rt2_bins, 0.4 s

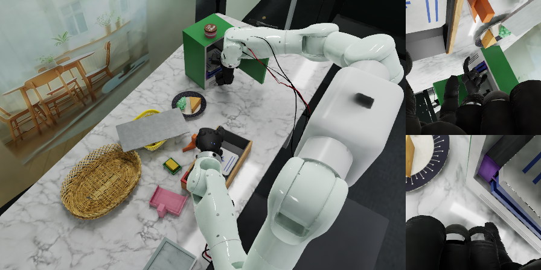R 562 -332 67, 86 -11 -50, 48 -12 87, 91, tips -41 -82 201, -26 -202 194, -9 -130 105, 7 -131 92, 23 -123 99. L 341 -4 122, 13 -42 -90, 60 -69 41, 58, tips -44 111 208, -44 184 193, -21 130 100, -12 126 86, 11 123 92. Camera 24 545 1079, 32 -48 -82, -83 -55 0

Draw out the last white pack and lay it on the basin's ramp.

0 118 131 128 128 128 128 4 127 129 128 128 128 128 128 128 128 128 128 128 128 128 128 128 128 128 128 128 128 95 128 128 128 128 128 128 128 128 128 128 128 128 128 128 128
